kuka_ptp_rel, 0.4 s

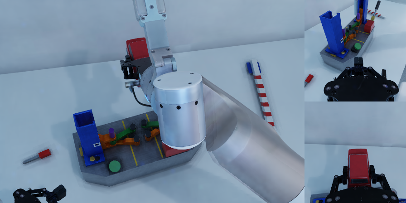R joints 57 -1 -47 -82 80 46 -73, 611 53 239, 82 11 -56, 13 -99 -1, 44. L joints -98 90 130 -112 -68 -18 -24, 395 224 157, 59 -76 -27, -79 -62 1, 0. Camera 193 86 731, 54 -7 -84, -13 -99 0

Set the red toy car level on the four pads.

R: PTP_REL {A1 -4.07, A2 0.61, A3 -4.75, A4 -4.70, A5 -0.82, A6 -3.86, A7 -1.75}
R: GRIP(0.0)
